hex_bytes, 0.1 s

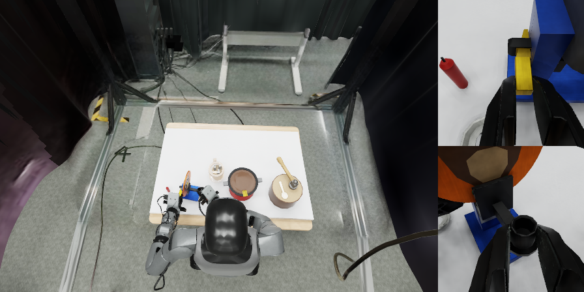R -95 1129 404, -69 35 63, 67 0 74, 21. L -194 1145 384, 17 47 87, 98 -1 -19, 14. Camera 1224, 0 87 50, 100 0 0

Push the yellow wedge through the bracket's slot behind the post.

8018097FD800800800FFF808800811800800800FFF
